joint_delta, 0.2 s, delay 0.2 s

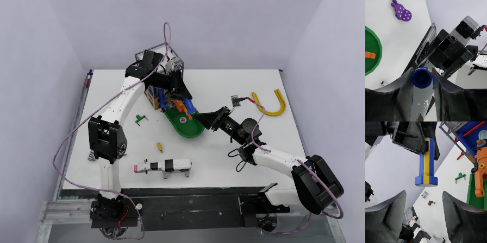R joints 30 77 29 56 -20 55, 295 -36 259, 64 76 14, 56 -32 -77, 56. L joints -21 116 114 -49 59 -27, 369 9 281, 1 -92 -40, -28 -38 88, 27. Camera -169 60 981, 52 -3 -86, -3 -100 2

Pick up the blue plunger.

R500506497501506500501 L500500500500500500473
